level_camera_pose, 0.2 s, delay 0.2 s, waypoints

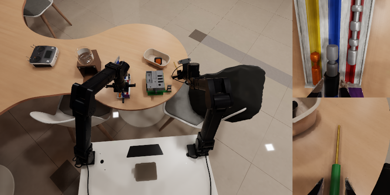R 223 877 657, -20 60 77, 97 0 25, 24. L -158 883 506, 0 100 5, 100 -1 2, 17. Camera 927, -1 88 47, 100 1 0
R556719414480560577597500525024 L460721377500600505600499502017

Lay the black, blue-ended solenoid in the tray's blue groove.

R556719414479560577597500525024 L460724377500600505600500501011
